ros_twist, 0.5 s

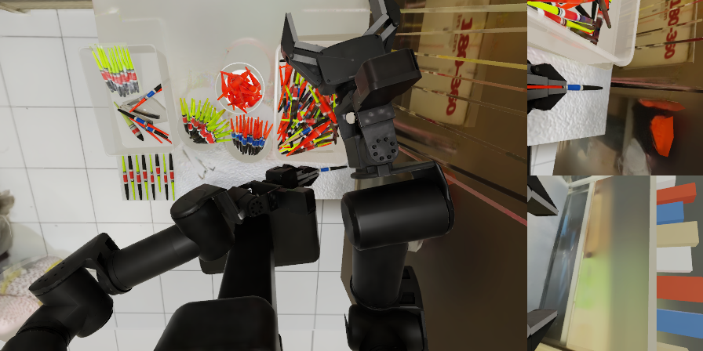R 461 -221 279, 96 15 -24, 15 -99 0, 107. L 151 -213 20, 3 -77 -64, -100 -4 0, 4. Camera 344 -122 699, -26 4 -96, -13 -99 0

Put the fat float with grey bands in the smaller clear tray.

right_twist: {linear: {x: 0.000, y: 0.000, z: 0.000}, angular: {x: 0.00, y: 0.00, z: 0.00}}
right_gripper: {position: 0.107}
left_twist: {linear: {x: -0.003, y: 0.057, z: 0.064}, angular: {x: -0.01, y: -0.01, z: 0.00}}
left_gripper: {position: 0.000}
